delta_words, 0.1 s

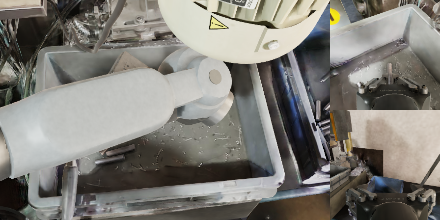R 644 440 158, -39 28 88, 91 0 41, 102. L -117 695 337, -51 83 23, 40 -1 91, 10. Camera 730, 0 89 46, 100 0 0

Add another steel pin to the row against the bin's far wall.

L right 4 away 1 cw 2 close 10
